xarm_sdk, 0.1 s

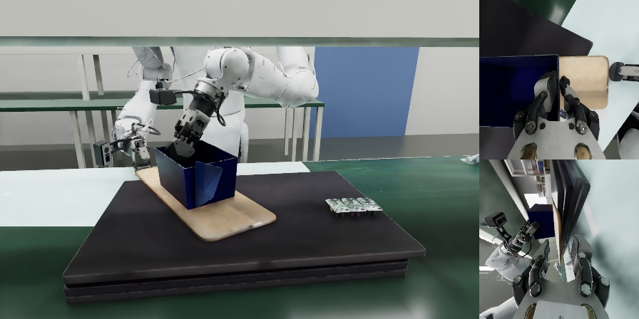R 275 -183 63, 92 37 -13, -12 -6 -99, 42. L 401 -91 135, 31 -53 -79, -88 -47 -3, 3. Camera 1114 -11 353, -94 10 -31, 10 99 0
right.set_servo_cartesian([274.8, -183.4, 62.9, -97.7, -0.6, -67.9])
right.set_gripper_position(300)
left.set_servo_cartesian([401.2, -91.0, 134.7, -177.8, -37.6, -63.5])
left.set_gripper_position(22)

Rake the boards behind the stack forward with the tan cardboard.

right.set_servo_cartesian([274.8, -183.4, 62.7, -97.7, -0.5, -68.0])
right.set_gripper_position(297)
left.set_servo_cartesian([397.3, -84.2, 158.9, -177.6, -38.0, -63.6])
left.set_gripper_position(0)
